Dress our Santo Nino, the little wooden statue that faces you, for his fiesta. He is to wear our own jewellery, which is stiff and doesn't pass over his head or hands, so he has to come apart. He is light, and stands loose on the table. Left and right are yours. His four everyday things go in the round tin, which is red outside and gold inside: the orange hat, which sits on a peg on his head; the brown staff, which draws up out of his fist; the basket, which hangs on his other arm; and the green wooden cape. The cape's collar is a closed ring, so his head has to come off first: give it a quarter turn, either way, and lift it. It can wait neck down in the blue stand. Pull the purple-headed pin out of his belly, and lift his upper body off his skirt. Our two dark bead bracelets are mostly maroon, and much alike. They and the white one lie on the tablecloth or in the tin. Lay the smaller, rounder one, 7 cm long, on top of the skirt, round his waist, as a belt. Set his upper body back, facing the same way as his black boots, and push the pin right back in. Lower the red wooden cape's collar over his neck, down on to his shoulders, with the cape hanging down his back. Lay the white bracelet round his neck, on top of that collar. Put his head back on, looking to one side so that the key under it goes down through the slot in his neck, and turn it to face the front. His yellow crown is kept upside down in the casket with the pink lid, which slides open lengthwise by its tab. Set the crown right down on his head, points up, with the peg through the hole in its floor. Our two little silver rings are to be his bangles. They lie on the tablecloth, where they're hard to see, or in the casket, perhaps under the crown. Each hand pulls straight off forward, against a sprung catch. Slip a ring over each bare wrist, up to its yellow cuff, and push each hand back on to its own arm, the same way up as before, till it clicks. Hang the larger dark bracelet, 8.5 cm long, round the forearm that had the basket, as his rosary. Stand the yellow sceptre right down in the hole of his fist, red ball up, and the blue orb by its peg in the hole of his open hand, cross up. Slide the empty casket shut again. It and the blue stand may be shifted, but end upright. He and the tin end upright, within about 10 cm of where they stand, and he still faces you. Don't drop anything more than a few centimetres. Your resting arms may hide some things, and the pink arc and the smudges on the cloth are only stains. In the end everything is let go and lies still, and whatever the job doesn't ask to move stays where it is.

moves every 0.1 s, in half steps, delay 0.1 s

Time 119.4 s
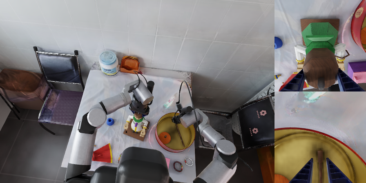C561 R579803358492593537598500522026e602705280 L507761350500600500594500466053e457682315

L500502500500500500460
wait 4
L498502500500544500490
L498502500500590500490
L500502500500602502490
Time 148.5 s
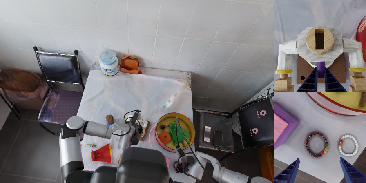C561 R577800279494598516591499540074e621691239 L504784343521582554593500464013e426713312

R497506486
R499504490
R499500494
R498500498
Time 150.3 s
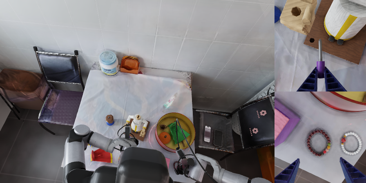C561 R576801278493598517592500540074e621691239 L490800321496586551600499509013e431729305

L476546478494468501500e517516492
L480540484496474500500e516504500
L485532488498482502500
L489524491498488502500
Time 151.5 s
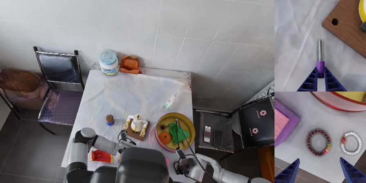C561 R576801278493598517592500540074e621691239 L485815317485588546595501530013e435733304

L500506500500498500517e509486511
L498500504502500500517
L498500500500500500511
hold
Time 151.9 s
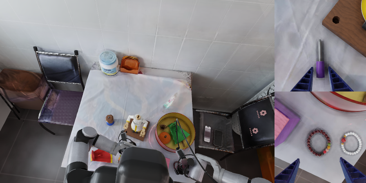C561 R576801278493598517592500540074e621692239 L485816317485588546595500531029e437732305

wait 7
R498526504500496500500 L505478489
R495546507500490500500 L508460481
R498548504498490500500 L510460481
R502526502 L507478489
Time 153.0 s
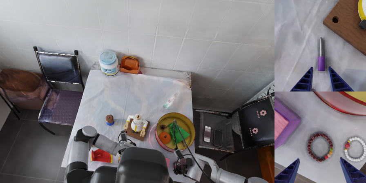C561 R575808279492598516589500545074e621697240 L486810314485588545595501531029e437730306

R502520504500496498500 L504494496e514474517
R500524504 Le516470520
R500524504500496500500 L502498504
R502520504
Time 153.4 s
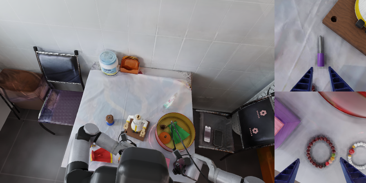C561 R575812279491598515588500548074e620702240 L486809314485588546595501531029e439727308

R502516502
R502512502 Le513478513
R502512502 Le518472516
R502514502 L500498504
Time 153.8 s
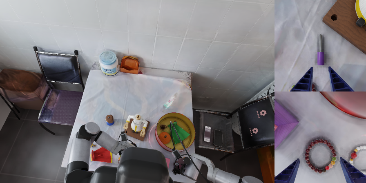C561 R575815280491598515588500548074e620704241 L486809314485588545595500531029e441725309

R502514502
R502512500
R502506500500500500494 Le509486507
R502502500500500500494 Le509486507
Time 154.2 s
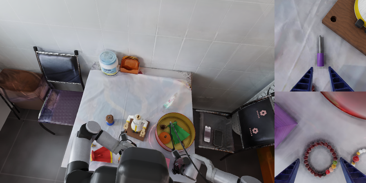C561 R574817280491598515588500548072e619706241 L486810313485588545595500531029e442723310

R502502500500500500488
R504502500500500498488
R504502500500500498488
R502500500500500500488
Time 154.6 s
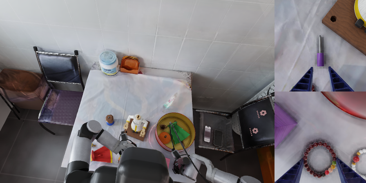C561 R574817280492598515588500548059e619706241 L486809314485588545595500531029e443722311

R502500500500500500494
R502500500500500500494
R502502500500500500494
R502502500500500500504
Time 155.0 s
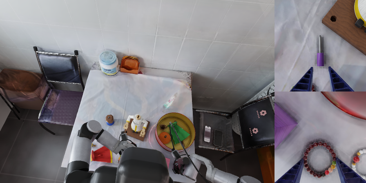C561 R574817280491598516588500548059e619705241 L486809314485588545595500531029e442720312

hold
hold
R504500500
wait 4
R502470500 L506454515496516498500
R502440500 L511410531492532499500
R497456506 L514404539496530496511
R494486505 L513424531498526496511
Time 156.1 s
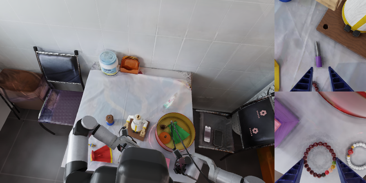C561 R575810280492598515588500548059e620701241 L488796318493590543599501515034e437711314

R496498500 L509432525498524496506
L508456517498514498500
L508458519500518496500
L511446527499526494500
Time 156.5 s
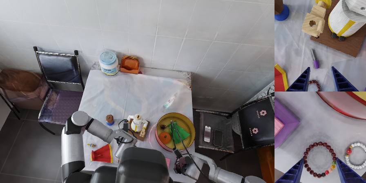C561 R575810280492598515588500548059e620700241 L489786322501591542600500499040e431700316

L509446529501522494500
L513452527505526493500
L513450531507534493500
L516452537509536491507
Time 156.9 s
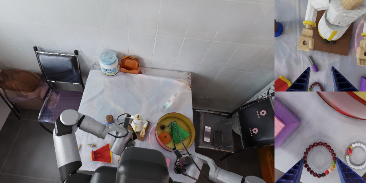C561 R575809280491598515588500548059e620700241 L492775328514589542597496477040e422692314

L516458535509534489507
L516464533511534491500e450492479
L516464535515534490500e456496479
L516472533515532490500
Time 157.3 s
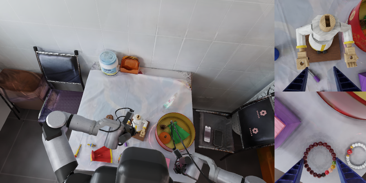C561 R575809280491598515588500548059e620700241 L496767335532584543587492452046e412687310

L512474533515530492500
L504486522510518495500
L502490520510514497500
L506490519514520497500
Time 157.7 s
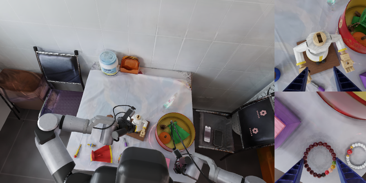C561 R575809280491598515588500548059e620700241 L498763339543579543577493436046e407686307

L503488524514518497500
L499496514506510499500
L499496514506508499500
L501494512508510497500
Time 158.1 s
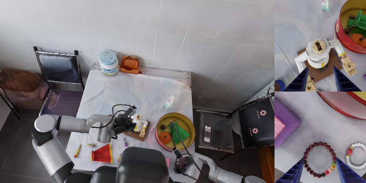C561 R575809280491598515588500548059e620700241 L500762342549575544570496428046e404686305

L499494514510508497500
L499496512508508499500
L499496512508510499500
L499496512508510499500
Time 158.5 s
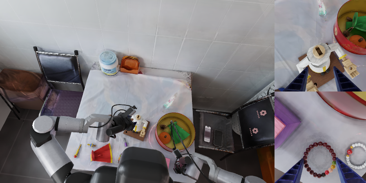C561 R575809280491598515588500548059e620700241 L500760344554571544564499423046e403686304

L497500508504504500500
L496500504
L496500504
hold
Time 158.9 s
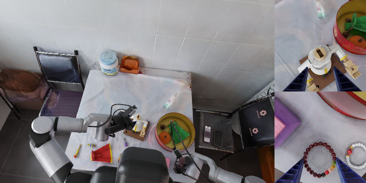C561 R575809280491598515588500548059e620700241 L500760345555571544563500422046e403686304

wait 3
L511518513
L524532520
L524534516
L518526514
L513520513
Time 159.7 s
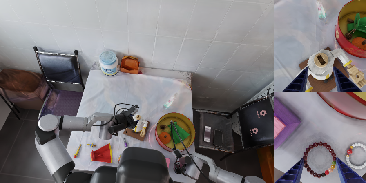C561 R575809280491598515588500548059e620700241 L504766349555570545563500422046e406690307

L511518509
L509516509
L507510505
L506508503
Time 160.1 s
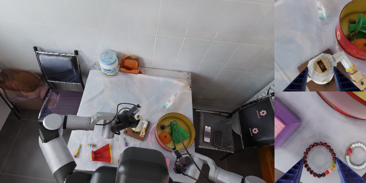C561 R575809280491598515588500548059e620700241 L506769351555571545563500422046e409692309

L508508503
L506510503
L507510505
L507510505
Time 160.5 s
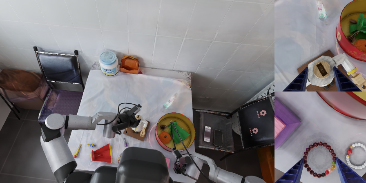C561 R575809280491598515588500548059e620700241 L508770352555571545563500422046e410694309

L504506502500500500460
L500502500500500500460
L500500498500500500467
L500502498500500500471
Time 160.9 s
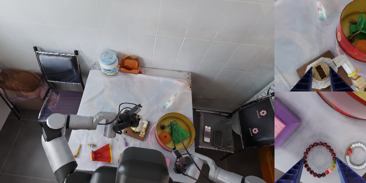C561 R575809280491598515588500548059e620700241 L508771352555570545563500422029e411694310

L500502500500500500471
L500500500500500500471
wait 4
R493474513500500496500 L500488498
R489448527497500492500 L500474498
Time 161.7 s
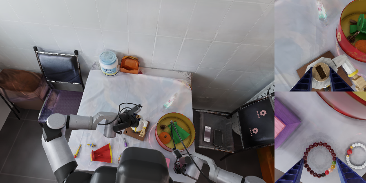C561 R575808280493599515588499548059e620699242 L508770352555570545563500422029e411693310

R482436536499500494500 L502464500
R487460526 L502474502
R483464526500500498500 L502476502
R479454532497500494500 L500468500
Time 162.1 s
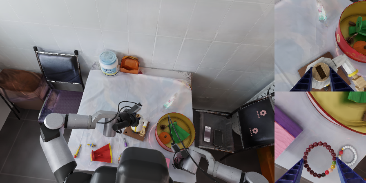C561 R572798286497599513588496547059e619699247 L508766352555571544563500422029e410690309

R473444545499498494500 L500462502
R481466528 L500474502
R477472533 L478478504
R470466537500500498500 L456474505
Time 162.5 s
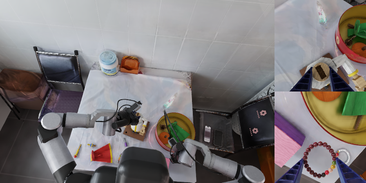C561 R568789292500599512588494548059e617701255 L506760352555571544563500422029e408686307

R463456552502498498500 L447470510
R477474533 L470482503e472492479
R476480535500498498500e478520539 L466482504e469494477
R464476540 L450478503
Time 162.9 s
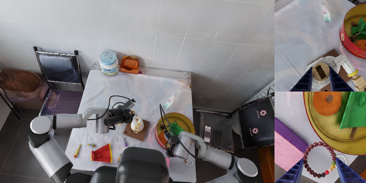C561 R562783300502599512587493549059e613704264 L497756353555571544562500422029e400682302

R453470553 L437474511
R473482533 L464484504
R471488533500498500500 L464482506
R460488542498496500500e465490550 L452476505
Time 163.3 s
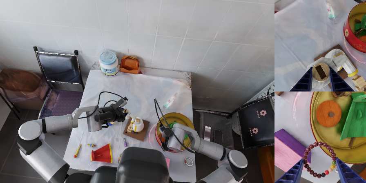C561 R555779309502599512587492550059e607706273 L487752354555571544562500422029e394679295

R449484552498494502500e460484557 L437472513
R473490533 L463482508
R471494529500498502500 L463482508
R458496541 L450476505
